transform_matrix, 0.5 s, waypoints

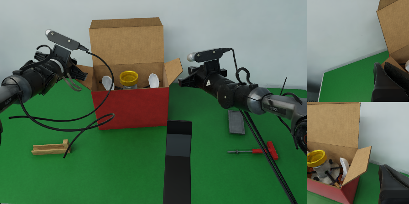R 485 -76 215, 86 37 -35, 40 -92 0, 0. L 472 286 249, 90 -2 -44, -20 -91 -36, 11. Camera -196 11 752, 71 3 -70, 5 -100 0
right matrix: 0.320 0.395 0.861 0.485 0.134 -0.919 0.372 -0.076 0.938 -0.004 -0.347 0.215; gripper: 0.000
left matrix: 0.393 -0.198 0.898 0.472 -0.408 -0.913 -0.023 0.286 0.824 -0.358 -0.439 0.249; gripper: 0.011

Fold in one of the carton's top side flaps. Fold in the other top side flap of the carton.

right matrix: 0.309 0.376 0.873 0.487 0.126 -0.927 0.354 -0.083 0.942 0.001 -0.334 0.211
left matrix: 0.323 -0.172 0.931 0.448 -0.165 -0.979 -0.123 0.314 0.932 -0.114 -0.344 0.222; gripper: 0.000
